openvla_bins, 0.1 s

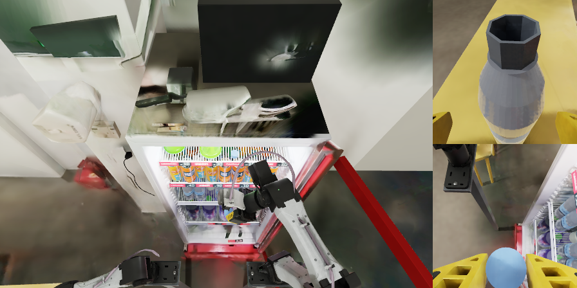R 42 222 770, -67 45 60, -3 -82 58, 29. L -731 784 1043, -86 46 21, -29 -78 55, 81. Camera 1448, -1 -57 -82

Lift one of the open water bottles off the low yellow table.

128 128 128 128 128 128 0 126 129 128 128 128 128 222
